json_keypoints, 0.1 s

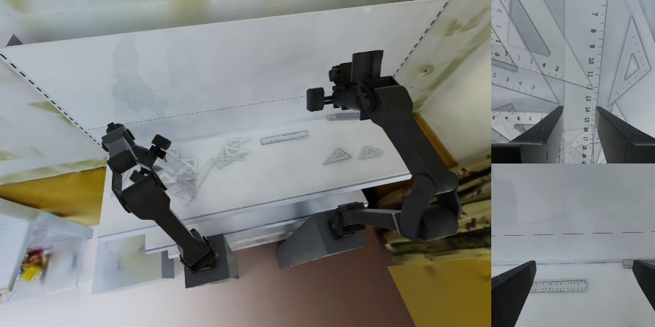R 362 -239 279, 77 -1 -63, -2 -100 0, 86. L 362 352 42, 21 -25 -94, 70 -64 33, 25. Camera -85 118 754, 47 -10 -87, -21 -98 0
{"right": {"points": [268.6, -237.1, 354.6, 362.8, -186.1, 279.0, 360.4, -291.6, 278.6]}, "left": {"points": [336.8, 382.5, 155.6, 378.0, 338.2, 49.5, 346.7, 366.8, 34.9]}}

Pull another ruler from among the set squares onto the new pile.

{"right": {"points": [268.5, -237.1, 354.6, 362.8, -186.1, 279.1, 360.4, -291.6, 278.7]}, "left": {"points": [333.5, 371.9, 165.3, 377.2, 324.6, 62.1, 350.3, 349.2, 47.0]}}
